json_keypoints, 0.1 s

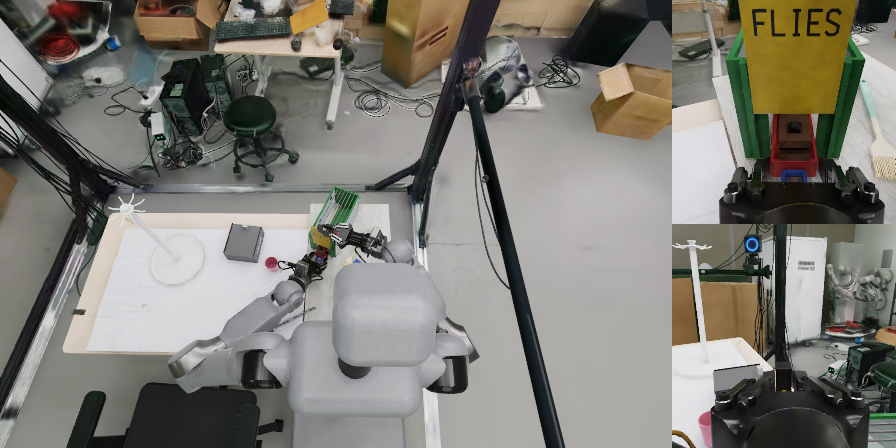R 482 108 227, 40 90 -17, 91 -40 0, 17. L 467 111 21, 75 -32 -58, -40 -92 0, 49. Camera -105 30 1365, 47 1 -88, 1 -100 -1
{"right": {"points": [433.9, -0.3, 247.5, 464.8, 115.2, 226.8, 498.5, 100.3, 226.8]}, "left": {"points": [376.7, 149.5, 90.1, 452.9, 78.9, 20.7, 480.2, 142.5, 20.6]}}

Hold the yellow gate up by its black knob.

{"right": {"points": [433.8, -0.4, 247.5, 470.3, 112.8, 226.8, 493.0, 102.7, 226.8]}, "left": {"points": [375.9, 150.2, 88.6, 449.9, 74.6, 19.4, 481.5, 148.0, 19.1]}}
